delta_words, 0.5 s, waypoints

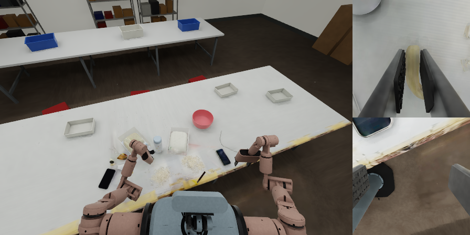R 507 1072 460, 0 100 -1, 100 0 -5, 82. L -184 1153 538, 24 96 14, 49 0 -87, 14. Camera 1206, 1 76 65, 100 -2 0

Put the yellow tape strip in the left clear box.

R down 2 near 1 L left 55 up 55 away 64 tipaway 1 ccw 21 tipleft 1 close 3
